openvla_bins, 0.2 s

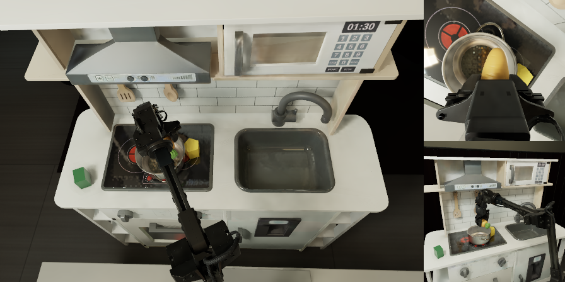R -111 1 726, 7 31 95, 85 -51 11, 35. Camera 724, -6 -49 -87

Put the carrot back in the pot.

123 131 130 104 125 128 100
